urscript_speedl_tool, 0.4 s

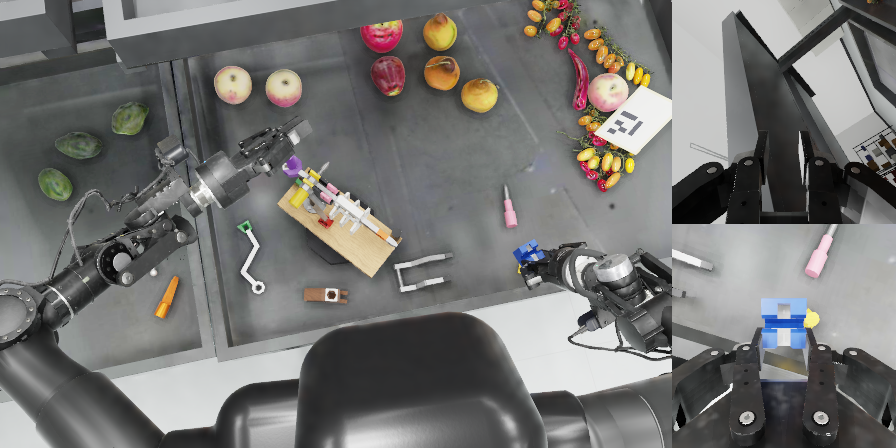R 388 1180 207, -16 94 29, 88 0 48, 37. L -55 869 356, 80 -1 60, -37 78 50, 27. Camera 1314, 0 97 23, 100 0 0

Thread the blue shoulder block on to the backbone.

speedl(in_tool([0.132, -0.230, -0.077, 0.12, -0.01, -0.42]), a=5) # right
rq_move(255) # right
speedl(in_tool([0.000, 0.000, 0.000, 0.00, 0.00, 0.00]), a=5) # left
rq_move(177) # left
